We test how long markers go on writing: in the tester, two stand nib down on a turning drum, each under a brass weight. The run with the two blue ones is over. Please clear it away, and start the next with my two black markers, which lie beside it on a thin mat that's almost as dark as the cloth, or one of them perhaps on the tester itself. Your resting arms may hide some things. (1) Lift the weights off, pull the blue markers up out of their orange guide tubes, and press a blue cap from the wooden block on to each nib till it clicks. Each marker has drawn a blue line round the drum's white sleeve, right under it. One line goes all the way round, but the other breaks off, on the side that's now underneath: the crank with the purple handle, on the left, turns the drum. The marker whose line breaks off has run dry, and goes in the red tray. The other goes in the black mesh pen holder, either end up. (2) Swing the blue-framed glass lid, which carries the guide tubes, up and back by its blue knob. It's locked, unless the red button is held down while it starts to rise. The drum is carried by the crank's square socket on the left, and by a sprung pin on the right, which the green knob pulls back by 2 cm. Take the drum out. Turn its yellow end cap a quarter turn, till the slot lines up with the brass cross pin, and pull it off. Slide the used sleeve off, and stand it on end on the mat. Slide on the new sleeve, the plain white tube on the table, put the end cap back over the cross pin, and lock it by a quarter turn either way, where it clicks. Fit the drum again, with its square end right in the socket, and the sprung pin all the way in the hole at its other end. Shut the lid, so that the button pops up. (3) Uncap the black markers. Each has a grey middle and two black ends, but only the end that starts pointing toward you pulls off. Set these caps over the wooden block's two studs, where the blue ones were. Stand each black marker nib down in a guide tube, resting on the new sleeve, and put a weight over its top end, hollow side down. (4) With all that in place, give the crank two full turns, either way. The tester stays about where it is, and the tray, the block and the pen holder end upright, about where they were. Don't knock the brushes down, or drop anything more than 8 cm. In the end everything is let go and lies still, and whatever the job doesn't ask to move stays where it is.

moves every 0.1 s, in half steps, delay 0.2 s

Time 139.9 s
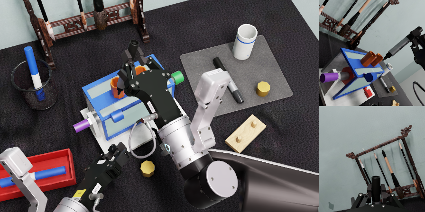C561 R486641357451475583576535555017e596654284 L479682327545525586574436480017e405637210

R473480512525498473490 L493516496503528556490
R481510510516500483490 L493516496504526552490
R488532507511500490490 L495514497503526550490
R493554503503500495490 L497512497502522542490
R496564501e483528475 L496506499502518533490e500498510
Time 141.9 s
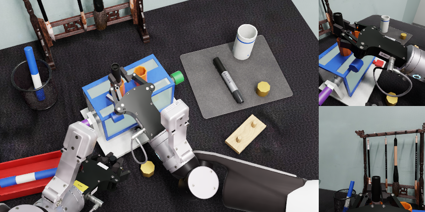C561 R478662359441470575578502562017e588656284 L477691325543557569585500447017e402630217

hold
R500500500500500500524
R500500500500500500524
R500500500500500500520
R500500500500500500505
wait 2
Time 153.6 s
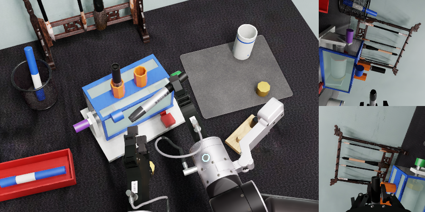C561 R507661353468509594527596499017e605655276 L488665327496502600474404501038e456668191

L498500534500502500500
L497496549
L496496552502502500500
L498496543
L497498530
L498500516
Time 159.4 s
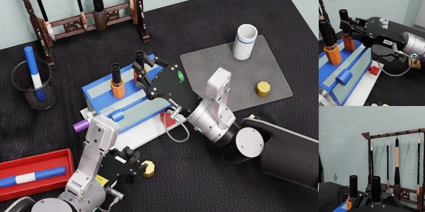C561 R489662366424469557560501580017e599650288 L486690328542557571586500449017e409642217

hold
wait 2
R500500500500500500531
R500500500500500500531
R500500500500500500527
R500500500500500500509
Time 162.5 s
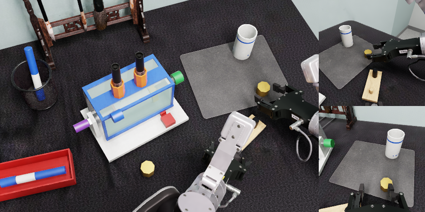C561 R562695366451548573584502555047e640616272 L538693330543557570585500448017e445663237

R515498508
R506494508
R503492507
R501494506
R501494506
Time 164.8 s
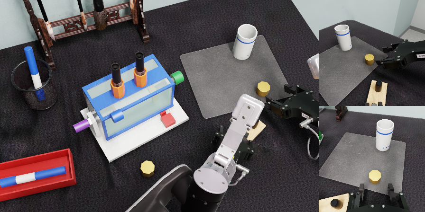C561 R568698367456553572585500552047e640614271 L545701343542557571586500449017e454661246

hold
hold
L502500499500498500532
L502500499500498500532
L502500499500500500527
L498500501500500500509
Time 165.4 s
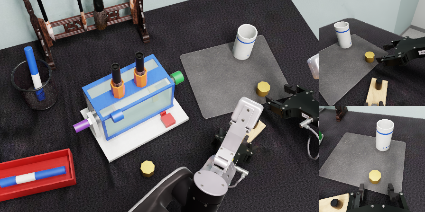C561 R568698367456553572585500552047e640614271 L545703343542557570586500449031e454662246

hold
hold
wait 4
L496482493
L490466483
L480458473500498500500
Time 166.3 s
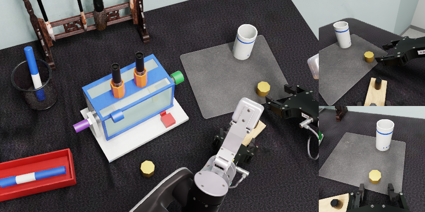C561 R568698367456553572585500552047e640614271 L545703342542557570586500449048e454662245

L469460466500496500500
L443478462500490498500
L422494457502486499500
L399508449502480499500
L388508445502478499500
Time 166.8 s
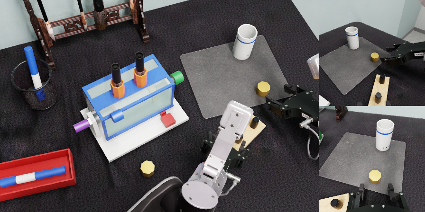C561 R568698367456553572585500552047e640614271 L535694336538556573589501454048e446663238

L384510442500478498500
L386510442500478498500
L399508447500480498500
L413508453500482500500
L431506463502486500500
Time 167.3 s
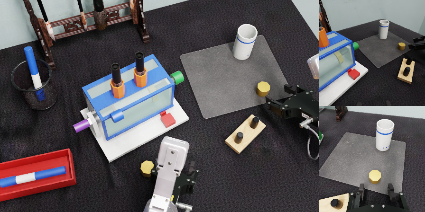C561 R568698367456553572585500552047e640614271 L507696324524554581596500472048e431661218

L443506470502490500500
L460506478500494500500
L473504483500494500500
L488500491
L499500496
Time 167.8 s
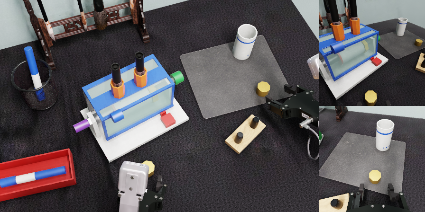C561 R568698367456553572585500552047e640614271 L492697316515553584598500482048e423656207

hold
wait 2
R493510511 L504512509
R487520520500498500500 L506522518
R481530528500494500500 L509532531
R480536534 L512536538
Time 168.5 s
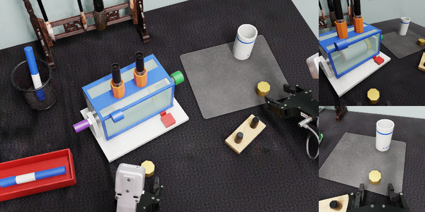C561 R567699368455553572585500553047e639616272 L491698317514553584599500483048e423657207

R480534534 L510532537
R479528530 L508528535
R484520523 L506520526
R490514518 L506514520
R496508509 L504506509
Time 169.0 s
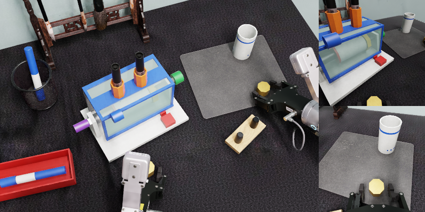C561 R562706376454553571584500555047e634624276 L493706325514553584599500484048e427660212

R497504503 L503504503
L502504499
L502504499
L502504499
L502504499
L502504499
L502502499
L502502499
R502502500500498500460 L502502499498502500460
R502502500500498500460 L502502499498502500460
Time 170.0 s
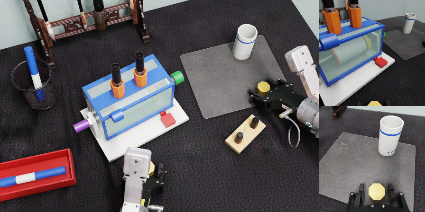C561 R561707377454553571584500555047e633626277 L493707327514552584599500484049e428661214

R499502498500498500464 L500502498500500500464
R499502498500500500472 L499502498500500500472
R499502498500500500472 L499502498500500500472
R499502498500500500472 L498502500500500500472
hold
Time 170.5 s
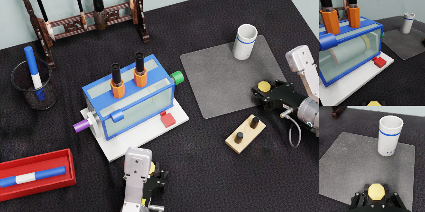C561 R561707378453553571583500555029e633626277 L494707327515553584598500483029e428660214

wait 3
R499478498 L498482500
R499456498 L498462500
R485426503502494500490 L498418508502502500490
R465404508504488501490 L496382518504506499490
R425394503505478503490 L488356532506512499490
R402394497505470503490 L483350537506514499490
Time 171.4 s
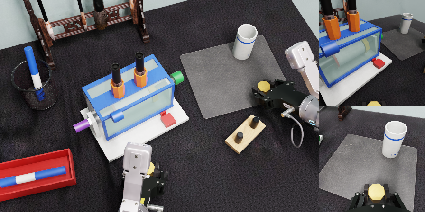C561 R558700375451555568581500558029e635623277 L494699326516556582598500481029e426659215

R388392494505466503490 L481348547508516500490
R386388496505468503490 L479352553508518500490
R382388495505466503490 L468366573508518502490
R380388494505462503490 L463378588510518502490
R378390496507458506490 L459406597508514502490
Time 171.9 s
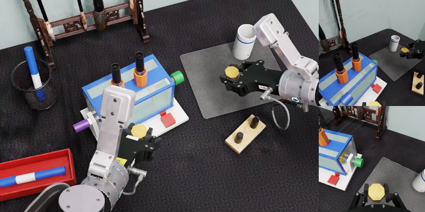C561 R534679370434555552563502578029e632620282 L490669334529556578594499466029e419651224

R379394500507456506490 L461426596506512501490
R385408500505454503490 L468444583506512501490
R389416500505452503490e413498574 L475452570506510501490
R408430505505458503490e413492564 L484472552504506501490
R420438508503464505490 L491486539504504501490
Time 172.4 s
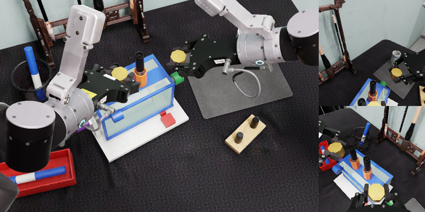C561 R503659365418553521526502597029e618620297 L482653354539555574589500454029e414640239

R442460509503474503490 L500502518
R457476508503480503490 L502508509e494490501
R480498508501490502490 L505502503e494492501
R491508510 L499494504
R500506508 L501490504
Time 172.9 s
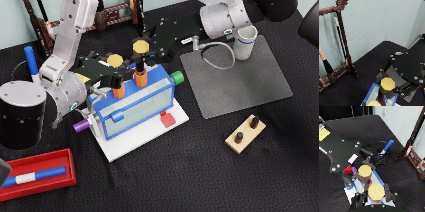C561 R487652364414552499499501600029e602619307 L480654360541554573587501451029e414636243

R501500504 L501490502
R503496505 L503490503
R503494507 L503490503
R503494507 L503490503
R503494505 L504492501
R501494504 L502494500
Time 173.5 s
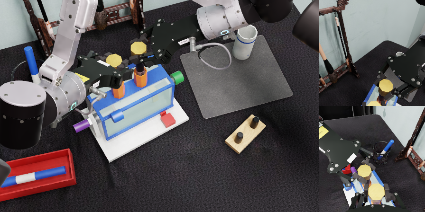C561 R487654364414552498499501600029e600619308 L480654360540554574587501451029e413635243

R501496504 L502496500
hold
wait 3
R500506502 L498500501
R498510501 L496500501
R498510500 L496502501
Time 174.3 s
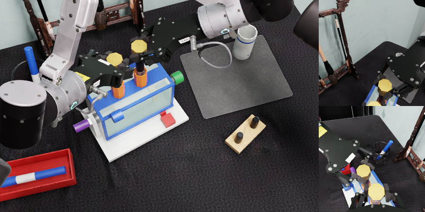C561 R487653365414551499499500600029e600619308 L480653360540554574587502451029e413635243

R497514497 L496510501
R499518498 L496516499
R499516498 L497516497
R499516498 L497518497
R499518498 L496518499
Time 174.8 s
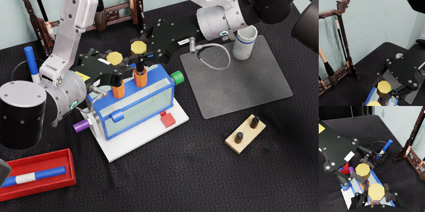C561 R487655365414551499499500600029e600620308 L480654360541553575587502451029e413635243

R499516496 L496518499
R501516496 L497518497
R499516498 L497524497
R499514498 L497524495
R499510498 L497516497
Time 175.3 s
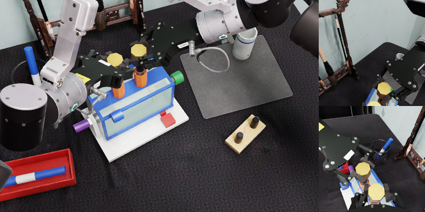C561 R487658365414551499499500600029e600621308 L480655361541552575587502451029e413636243

R501506496 L496506499
R501506496 L496506499
R500504498 L496506499
R500504498 L496506499
R500504498 L499506498
L499504498
hold
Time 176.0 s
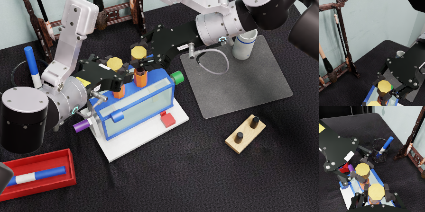C561 R487659365414551499499500600029e599621308 L480657360541553574587502451029e413636242

hold
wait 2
R498500500500500500514 L502500500500502498514
R498500500500500500510 L502500500500500498510
R500500500500500500508 L498500501500500500509
hold
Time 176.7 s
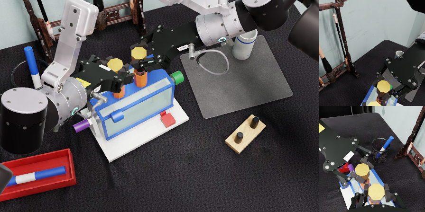C561 R487659365414551499499500600033e599621308 L480658360541553574587501451034e413636242

hold
hold
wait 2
R518488500 L491490486
R537476499 L482480471
R566460491 L471486458500502508500
